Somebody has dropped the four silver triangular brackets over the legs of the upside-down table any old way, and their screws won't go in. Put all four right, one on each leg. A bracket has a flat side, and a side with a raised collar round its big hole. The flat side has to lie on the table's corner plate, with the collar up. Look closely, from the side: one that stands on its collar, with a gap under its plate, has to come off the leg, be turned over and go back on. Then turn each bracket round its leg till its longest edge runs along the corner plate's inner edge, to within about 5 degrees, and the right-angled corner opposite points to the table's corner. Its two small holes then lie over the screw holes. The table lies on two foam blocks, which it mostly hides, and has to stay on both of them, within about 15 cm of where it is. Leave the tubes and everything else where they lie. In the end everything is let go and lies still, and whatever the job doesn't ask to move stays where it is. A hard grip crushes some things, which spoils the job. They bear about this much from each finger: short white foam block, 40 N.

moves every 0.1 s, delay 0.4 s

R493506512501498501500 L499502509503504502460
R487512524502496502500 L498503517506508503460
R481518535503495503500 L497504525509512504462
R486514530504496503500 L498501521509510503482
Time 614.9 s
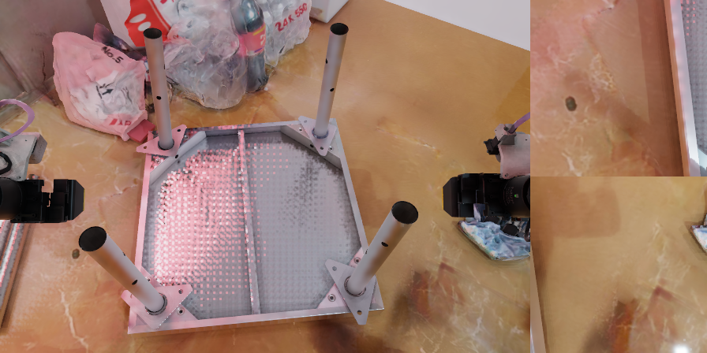C557 R586636324500590545600500500094 L408634325502588547600498499094

R485512532506497503500 L497500524510511504490
R483510534507496503500 L497500526511513504500
R478513539507495504500 L497501530513514505500
R483511531506496503500 L498499524511511504500
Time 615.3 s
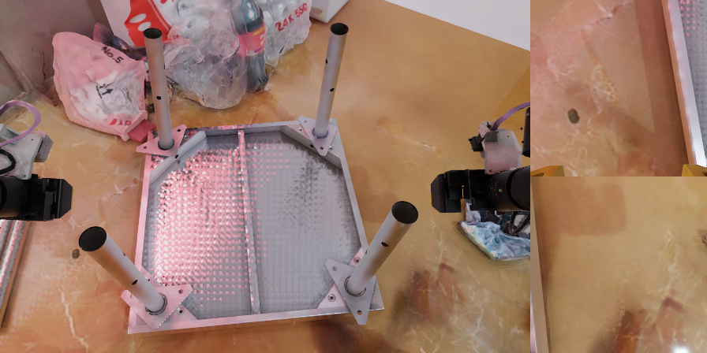C557 R583639328498590544600501503094 L408635328503587549600500494047

R483512532506497504500 L498499525511512504500
R481511533507496504500 L498498527512513504500
R476514539508495504500 L497501530513514505500
R481512530506496504500 L498501524510511504500
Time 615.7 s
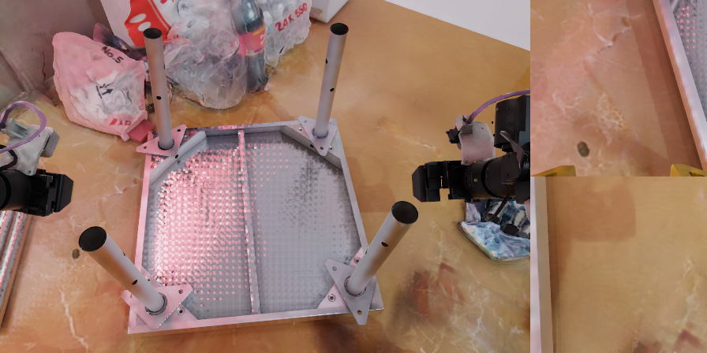C557 R578645338494588546600502509094 L407637335506583556598504483038

R480512531506497504500 L499500524511512504500
R479511532508496504500 L499498525513513505500
R474516537508495504500 L498500528514515505500
R480513529506496504500 L499499523511511504500
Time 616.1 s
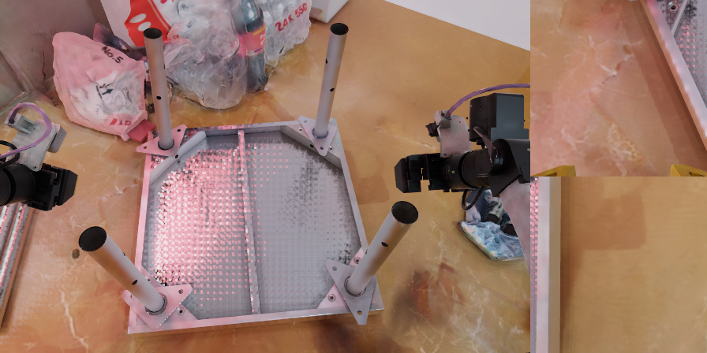C557 R573651347490587549599504513094 L407639341510578562596510473038

R480513530506496504500 L499499524512512504500
R478512532508496504500 L499498524513513505500
R473516536509495505500 L499501527514515505500
R478514527506496504500 L499500522511511504500
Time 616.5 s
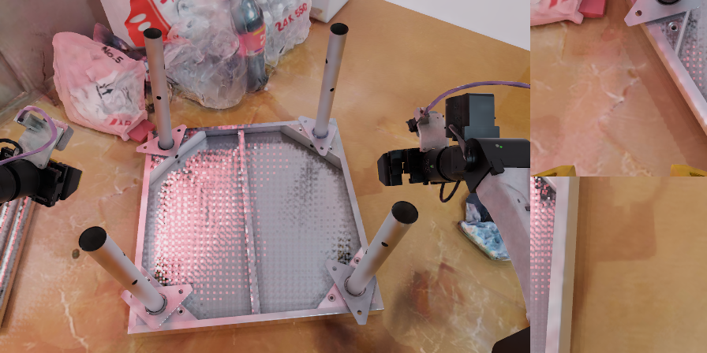C557 R567656355486584552598505518094 L407640347514573567592516464038

R479514528507496504500 L500499522512512504500
R477513530508496504500 L501498522513513505500
R472517535509495505500 L500500525515514506500
R477514527507496504500 L500500519512511504500
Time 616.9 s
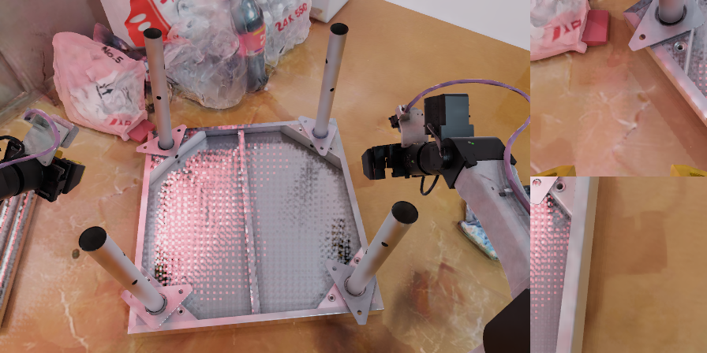C557 R562662363482582555597506522094 L407642353518568571587523456038

R478515526507496505500 L500500519512512505500
R477514528509496505500 L500498520514513505500
R472518533510495505500 L500500523515514506500
R476515525507496504500 L500501518512511504500
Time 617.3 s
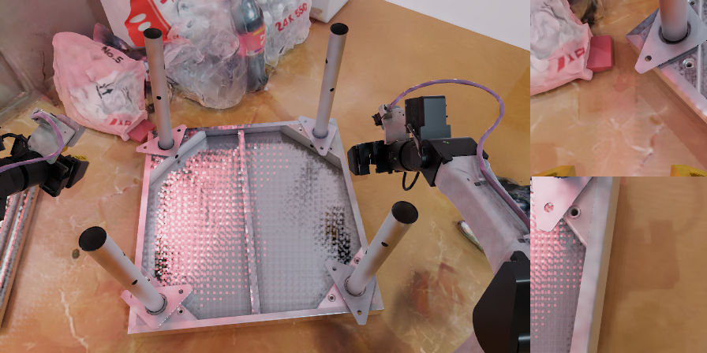C557 R557667370479579558596507526094 L407643358523563575582529450038

R476516525507496505500 L501500518512512505500
R475514527509496505500 L501499518514513505500
R471518531511495506500 L501501520515514506500
R476515524508495505500 L501502514512511504500
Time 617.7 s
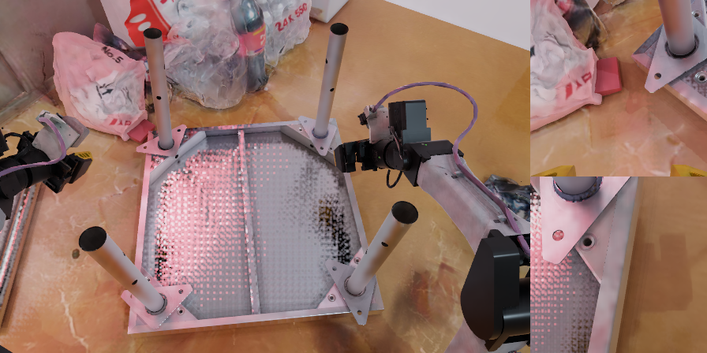C557 R550675378475575561595508530094 L407646363529556578574538445038

R484506515506497504500 L502503517514513506500
R492495510505498503500 L502503520518516507500
R495491508505499503500 L502507524521519509500
R495493506504499502500 L502511524522520509500
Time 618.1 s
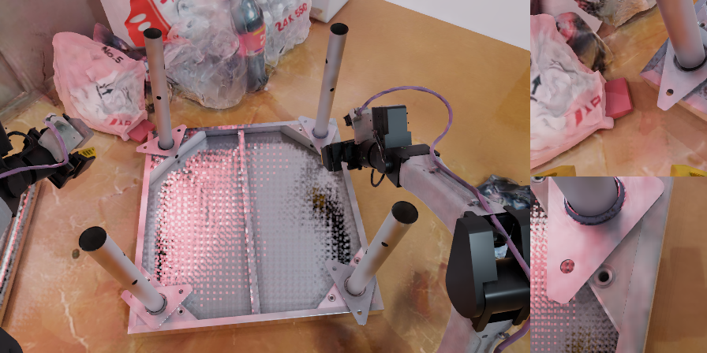C557 R544682384470572563594509534094 L408648368535550579567546442038

R496494505504499502500 L504509523523521510500
R496494505503499502500 L505506521525521511500
R496495504503499502500 L506505519526521511500
R496495504503499502500 L506505517526521511500
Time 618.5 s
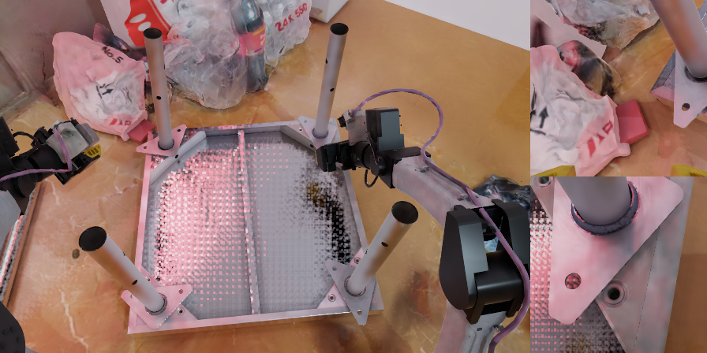C557 R542683386469570564593509536094 L408652374543542580556557440038

R496495504503499502500 L506507515526521511500
R496496504502499502500 L506507514526521511500
R496496503 L505504513527520511500
R496496503 L505502512529520511500
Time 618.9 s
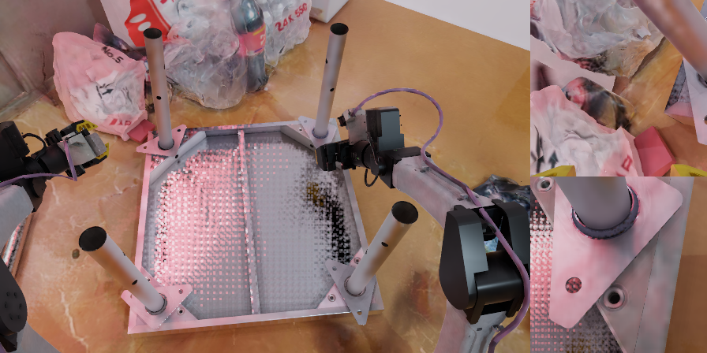C557 R542683387469569565593509536094 L410657380553532579542570443038

R496496503 L505502510529519511500
R496496503 L506505508528519512500
R496496503 L504500504521514509500
R497496503 L504500503520513508500
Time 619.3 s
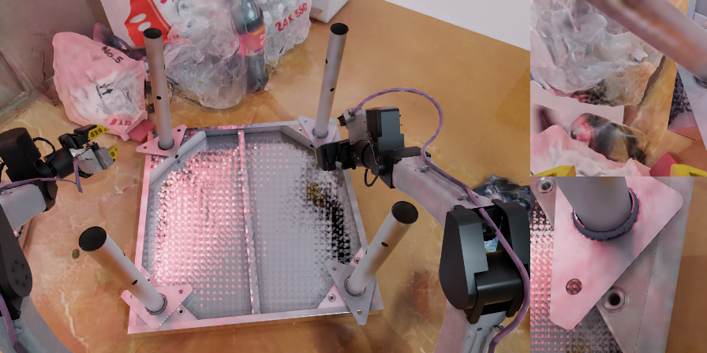C557 R542683387468569565593509536094 L412665384565521573527583451038

R498497503 L504500502519513508500
R498497503 L504505503518512507500
R499498502 L503506501512509505500
R499498502 L503505499510508504500
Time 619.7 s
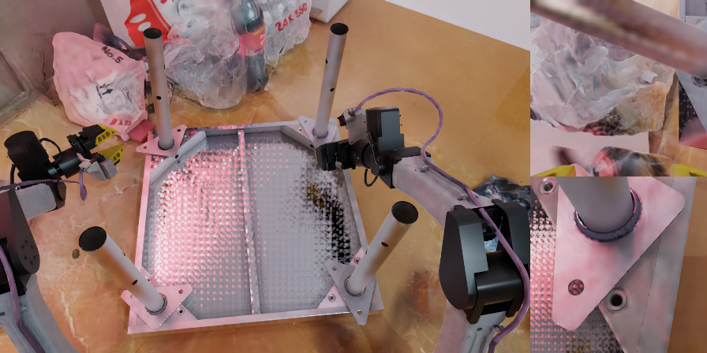C557 R542683387468569565593509536094 L414670387576510565513594470038

R499498502 L503503500510508505500
R499498502 L503505501511508505500
R499498502 L503509501510508504500
R499498502 L504512501509508504500
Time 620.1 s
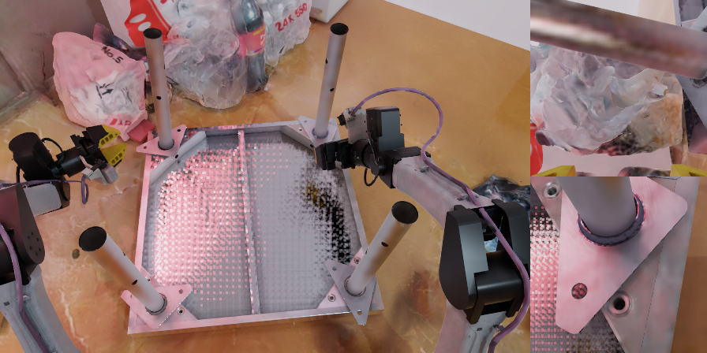C557 R542682387467568565593510537094 L415672388581505559506598483038

R499498502 L503509500506507503500
R499499502 L502503500504505502500
R499499502 L501500500503503501500
hold
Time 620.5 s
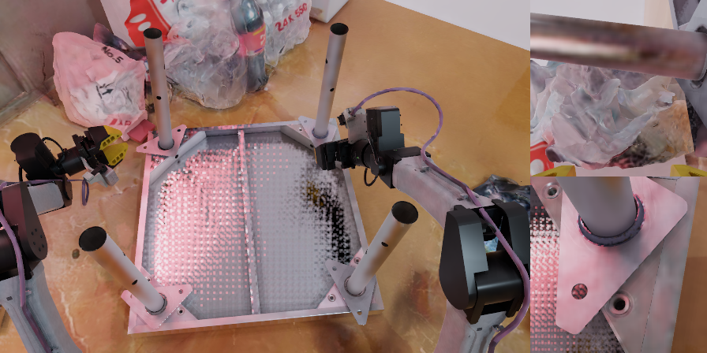C557 R541682387467568565593510537094 L416673388584503554501600492038

L501503500
L500504501
L500505501
L500506501
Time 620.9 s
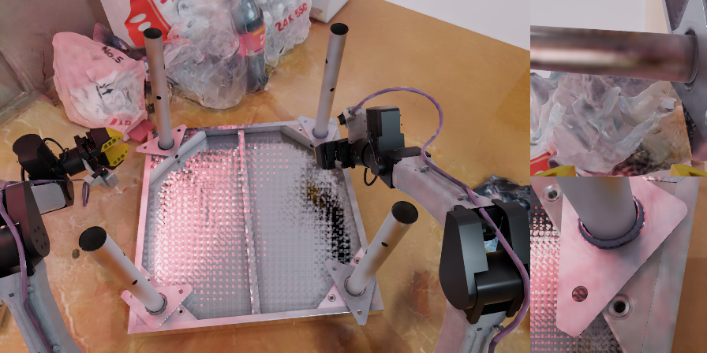C557 R541682387467568566593510537094 L416674388586502551499600497038

L500505501
L500505501
L500505501
L500505501
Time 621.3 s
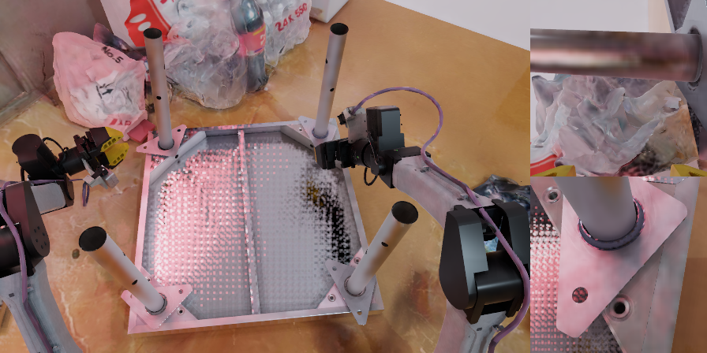C557 R541682388467568566593510537094 L416673388586502551498600499038

L500505501
L500505501
L500503500
hold
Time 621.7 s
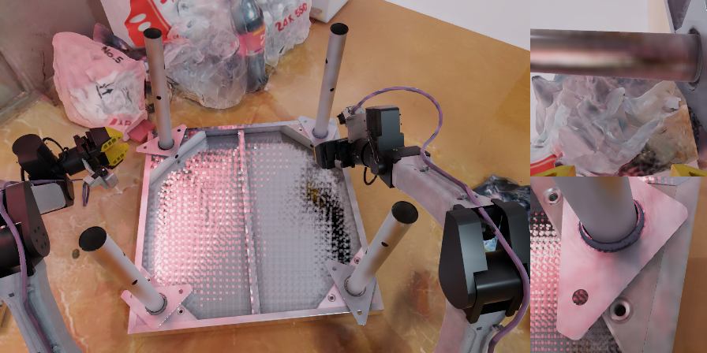C557 R541682388467568566593510537094 L416673388586502551498600499038

hold
hold
R495507507 L501513500
R490514515 L502526500
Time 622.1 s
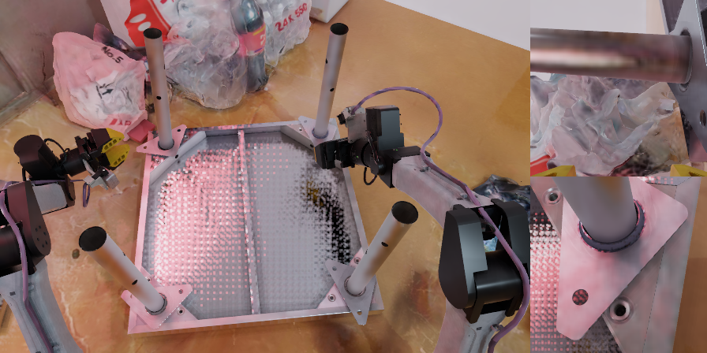C557 R541682388467568566593510537094 L416675388586502550499600498038

R491519514 L505531502
R496521507 L506529503
R501517501 L509516505
R504515501 L511506507
R505518499 L512499509503499501500
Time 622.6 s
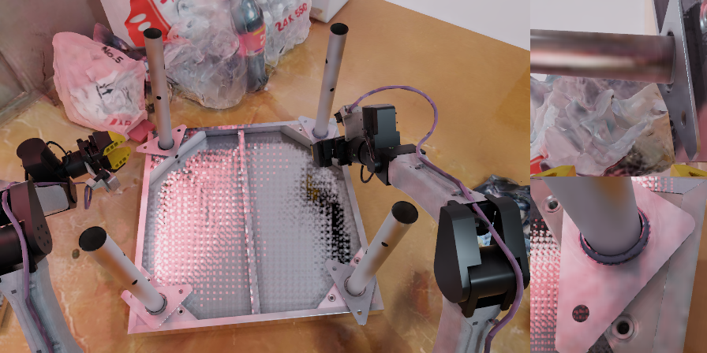C557 R540683390466567566592510537094 L416677388586502550499600498038

R505524497 L510498510
R508520497 L509500510
R510513498 L509501510
R514508499 L506502508
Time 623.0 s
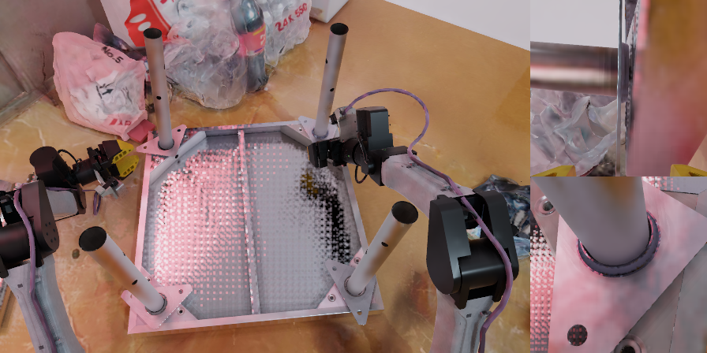C557 R538687393465566567592510538094 L419686388587502548500600496038

R517506499 L502501506
R521507499 L499501505
R524507498 L498501504
R523508497 L498501504
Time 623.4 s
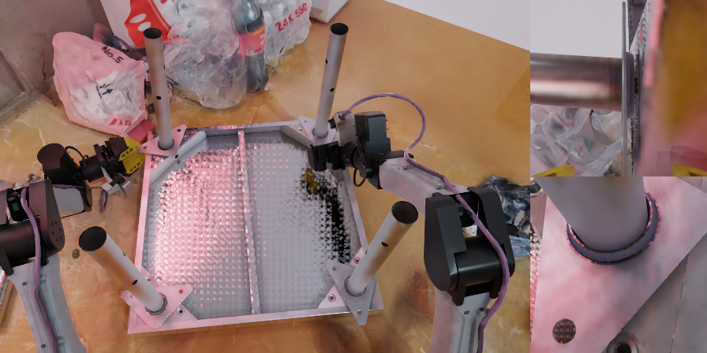C557 R538691393465567566592510538094 L423685390588502548499600498038

R521508497 L498502503
R521510500 L498502503
R522511504 L498502503
R519511503 L498502503
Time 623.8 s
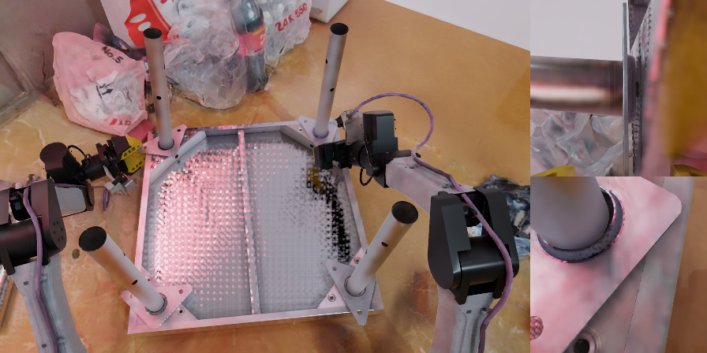C557 R542691394466566567592511537094 L424685391588502548499600498038

R515509502499501497500 L498502503
R511506500499501497500 L499502503
R511505500499501497500 L499502502
R508502496499502497500
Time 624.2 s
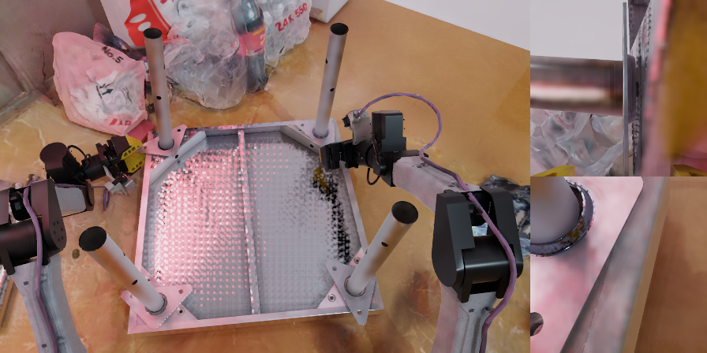C557 R546691394464566566592512538094 L424685391588502548499600498038

R505499492499502497500
R502494489499502497500
R500489485499502497500
R501480486499502497500
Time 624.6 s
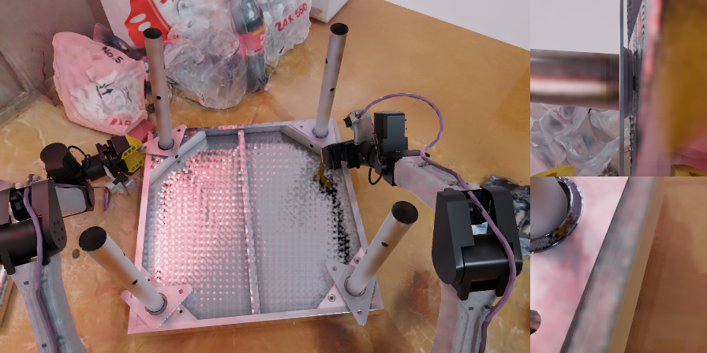C557 R547692394464566566591512539094 L423685391587502550499600498038

R502472487
R503468490
R505470492
R506473493
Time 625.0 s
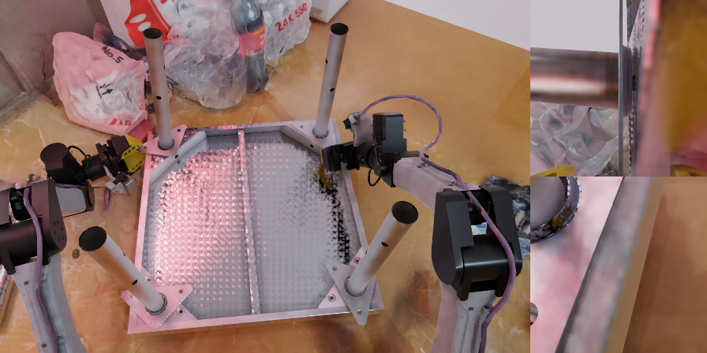C557 R547693394465567565592511538094 L423685391587502550499600498038

R506475492
R507475492
R508474492
R509474492
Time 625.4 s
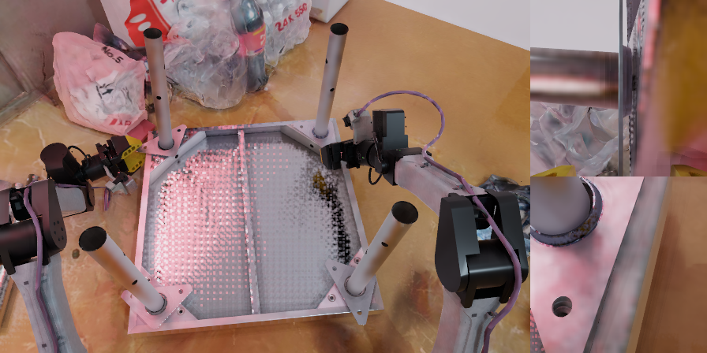C557 R546688392465568565592511538094 L423685391587502550499600498038

R509474493
R507477494
R506480495
R506482495
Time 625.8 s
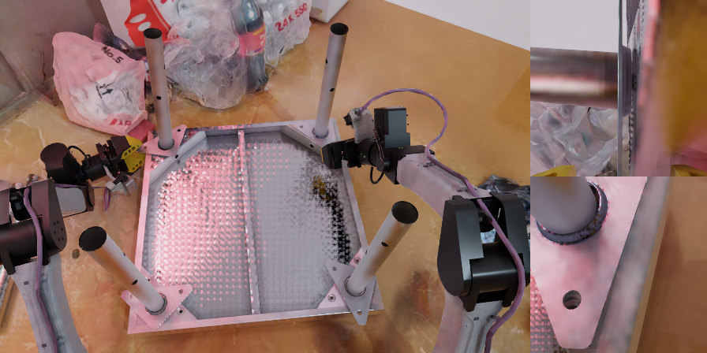C557 R546686390466569564592511538094 L423686391587502550499600498038

R506482496
R506482496
R506482496
R506482496
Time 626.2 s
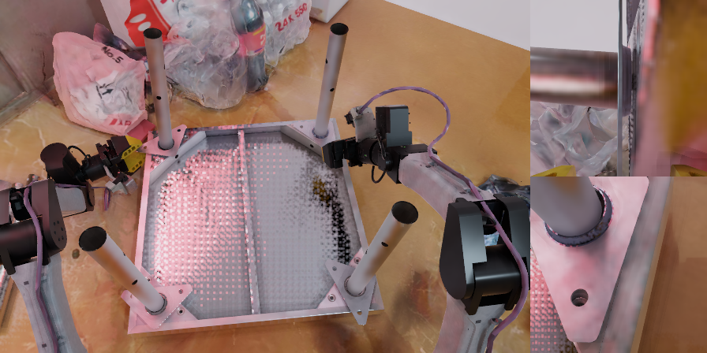C557 R546685390466569564592511538094 L423686391587502550499600498038

R506482496
R506482496
R506482496
R506484497
R505491498
R505500499
R504506499
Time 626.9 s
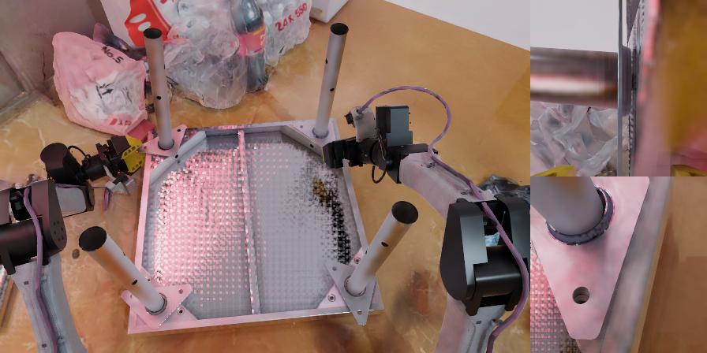C557 R546683389466569564592511538094 L423686391587502550499600498038

R503506499
R503506499
R503506500
R503505500
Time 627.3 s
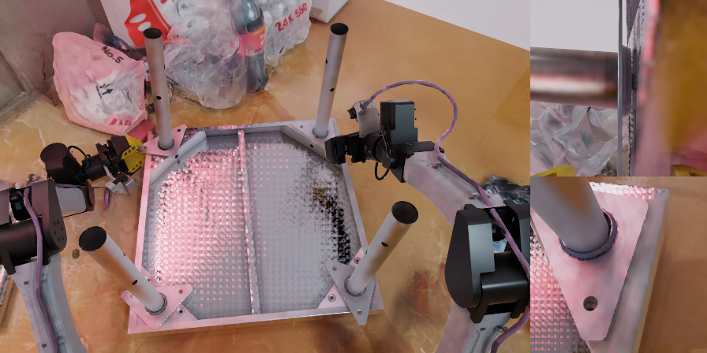C557 R546679389466567566592510538094 L423686391587502550499600498038

R503505500
R503505500
R503505500
R503505500
R503505500
R502505500
R502505500
R502505500 L500499500500500501462
R502505500 L500500500500500501462
R502505500 L500499500500500501484
R502505500
R502504500
